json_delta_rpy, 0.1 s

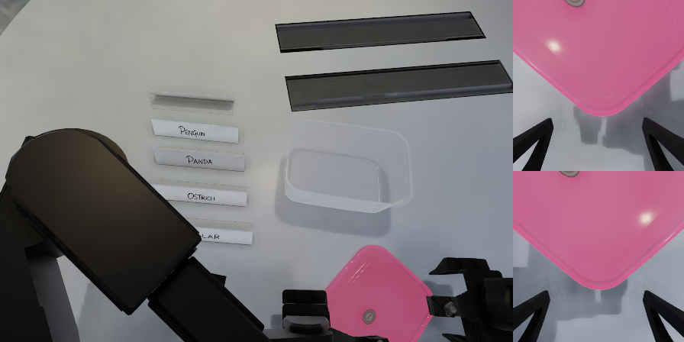R 233 -337 41, -1 17 -98, 100 -4 -1, 95. L 191 -89 45, 0 -18 -98, -100 2 0, 91. Camera 271 2 562, 39 -2 -92, -1 -100 2

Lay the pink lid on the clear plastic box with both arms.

{"right": {"position": {"x": -0.1, "y": 0.3, "z": 0.3}}, "left": {"position": {"x": 0.1, "y": 0.2, "z": -0.4}, "grip": 0.92}}
